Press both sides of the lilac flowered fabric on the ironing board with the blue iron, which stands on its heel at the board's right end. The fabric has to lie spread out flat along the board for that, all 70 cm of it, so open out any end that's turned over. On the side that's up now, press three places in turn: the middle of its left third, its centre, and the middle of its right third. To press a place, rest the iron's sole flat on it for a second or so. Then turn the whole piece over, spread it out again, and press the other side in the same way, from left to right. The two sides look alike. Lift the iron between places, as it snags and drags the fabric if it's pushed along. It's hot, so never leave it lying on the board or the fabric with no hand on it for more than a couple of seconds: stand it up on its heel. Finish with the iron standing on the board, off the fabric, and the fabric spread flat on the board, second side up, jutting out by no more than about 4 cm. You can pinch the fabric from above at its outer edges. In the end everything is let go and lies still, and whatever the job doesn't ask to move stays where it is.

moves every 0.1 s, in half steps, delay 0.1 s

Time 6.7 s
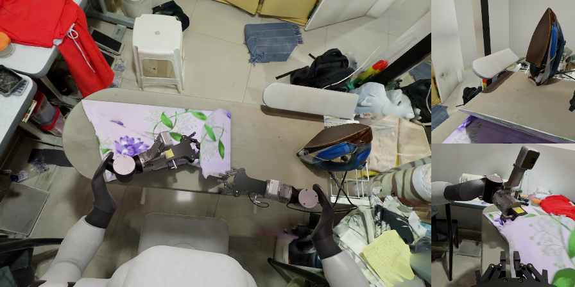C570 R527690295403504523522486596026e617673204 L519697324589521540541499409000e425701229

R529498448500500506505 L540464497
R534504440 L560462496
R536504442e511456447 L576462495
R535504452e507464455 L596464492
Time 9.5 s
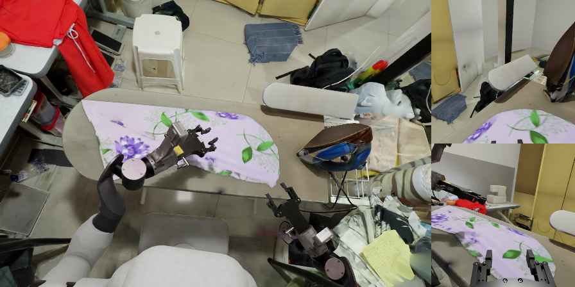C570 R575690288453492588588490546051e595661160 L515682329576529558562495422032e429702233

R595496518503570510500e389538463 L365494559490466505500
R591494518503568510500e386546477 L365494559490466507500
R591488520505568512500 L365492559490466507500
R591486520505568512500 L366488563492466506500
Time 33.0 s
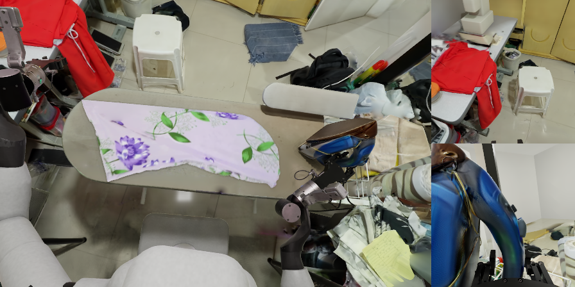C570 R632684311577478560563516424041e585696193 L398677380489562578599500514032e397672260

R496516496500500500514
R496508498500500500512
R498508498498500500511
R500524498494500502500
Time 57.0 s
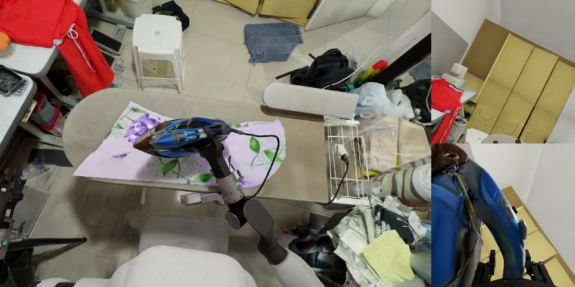C570 R504665325447473581538408494041e593695216 L389680294511485598586451483026e414656164

R365478518508480461490
R363476519508480461490e439508608
R365476518508482461490e429500609
R363476517508480461490
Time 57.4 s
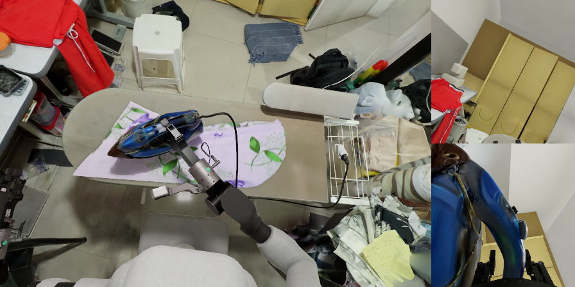C570 R477670329431495573507400499041e583696236 L389679294511485598586451483026e414656164

R367474516508480463490
R371472518510482465490
R403478514508486475490
R432488508507490486490
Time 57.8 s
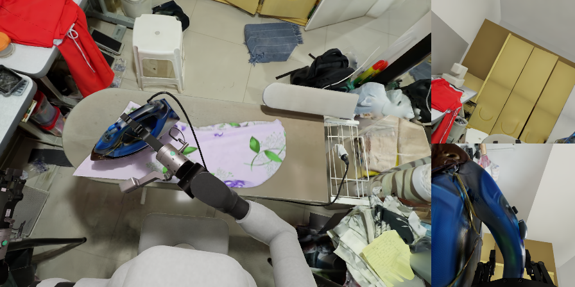C570 R453672332424514563480402497041e571692253 L389679294511485598586451483026e414656164

R468502504506496496490
R486508499
R494492498504498506490
R496484498e504494508
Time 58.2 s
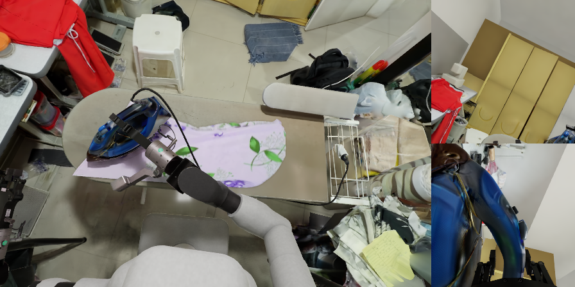C570 R449678333423517562476403497041e567690257 L389679294511485598586451483026e414656164

R496474498504500506490e503492510
R496470500506500504490
R496470500506500504490
R498470500506500506490
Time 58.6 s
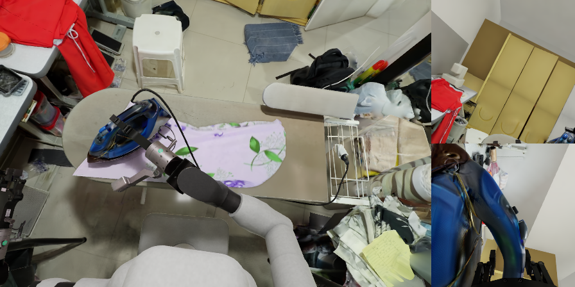C570 R449678333424517562476403496041e568690258 L389679294511485598586451483026e414656164

R498474498504500506490
R498482498
R498492500
R498496500
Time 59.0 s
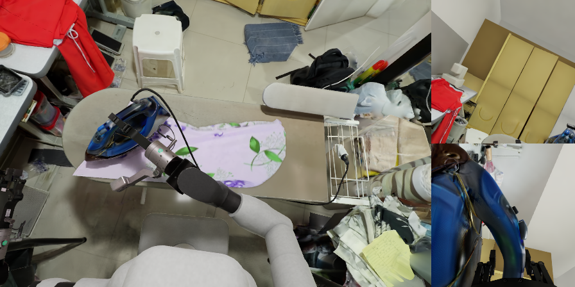C570 R449675333423514562478403495041e568690258 L389679294511485598586451483026e414656164

hold
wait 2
R500508498498494502490
R498516498494488504490
R500534500490484505490
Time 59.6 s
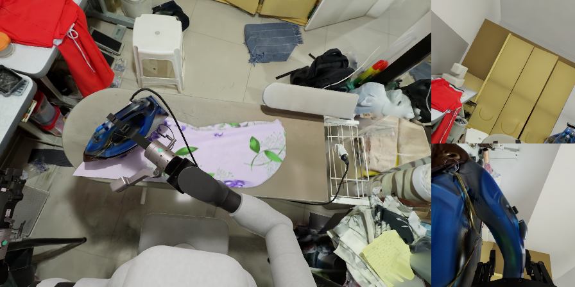C570 R448675332420513558481402495041e568690258 L389679294511485598586451483026e414656164

R504546504488482505490
R504544504492488504490
R506538506
R504532502
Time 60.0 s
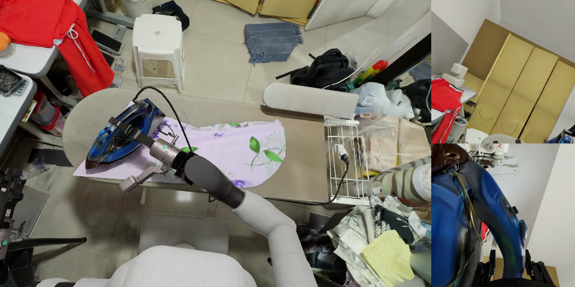C570 R448681332415512551484401497041e570690257 L389679294511485598586451483026e414656164

R502534498e510498501
R502526498e508496503
R502514500
R504508502
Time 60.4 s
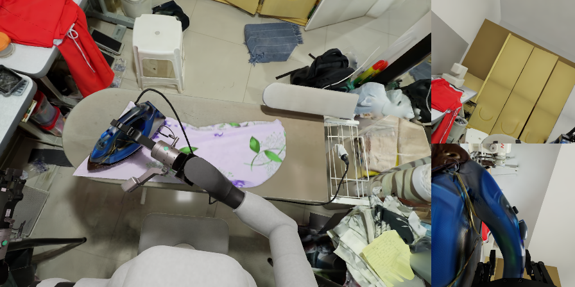C570 R448684332415512551485401498041e571690257 L389679294511485598586451483026e414656164

R504508502
R502508502
R502506500
R502506500
R502506500
R500506500
R500504500
R500504500
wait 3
R500488500
R500474500
R506442500
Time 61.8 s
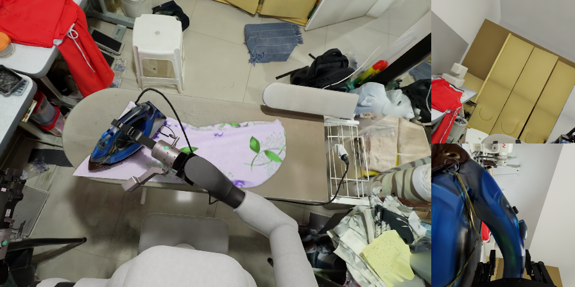C570 R448685332415515550483402499041e572689258 L389679294511485598586451483026e414656164

R510412501
R540416499504500504490
R568444498
R604476497
